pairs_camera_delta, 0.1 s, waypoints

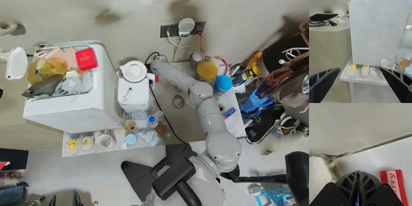R -35 -249 1172, -26 -13 96, 93 22 29, 0. L -386 399 678, -25 -79 57, 97 -23 10, 79. Camera 1033, 0 -35 -94

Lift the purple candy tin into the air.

R: position x=-2 y=+7 z=+1 rotation rx=-1.0 ry=-0.2 rz=+0.9
